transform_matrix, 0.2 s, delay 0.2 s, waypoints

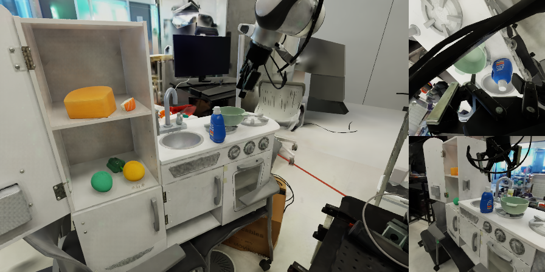R 716 -134 438, 37 5 -93, -64 73 -22, 71. Camera 273 515 606, 63 -67 -40, -73 -69 0
matrix: -0.669 -0.642 0.374 0.716 -0.677 0.734 0.051 -0.134 -0.308 -0.219 -0.926 0.438; gripper: 0.071

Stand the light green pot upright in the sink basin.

matrix: -0.666 -0.656 0.355 0.722 -0.675 0.733 0.089 -0.141 -0.319 -0.180 -0.930 0.427; gripper: 0.072
